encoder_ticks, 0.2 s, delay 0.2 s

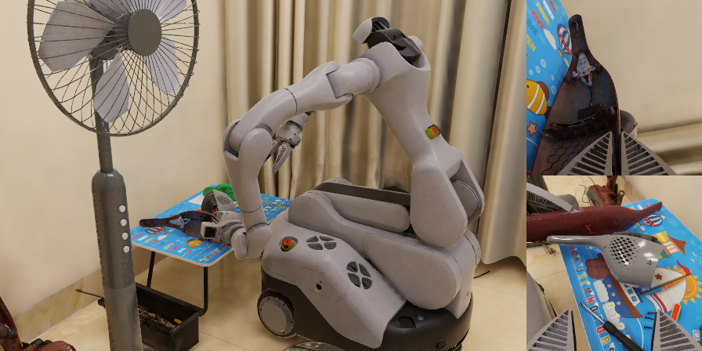R joints 15 -79 -83 -126 55 -33 28, 457 -74 198, 21 64 -74, 95 -30 0, 79. L joints -11 72 145 -101 -157 -28 -67, 435 248 112, 84 -53 -15, 1 -25 97, 5. Camera -689 1515 875, 56 -76 -34, -81 -59 0
2222,1153,1107,613,2674,1673,2364,79,1922,2863,3695,899,265,1733,1289,5

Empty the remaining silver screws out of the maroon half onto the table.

2222,1153,1107,613,2674,1673,2364,80,1946,2850,3679,940,238,1792,1242,0
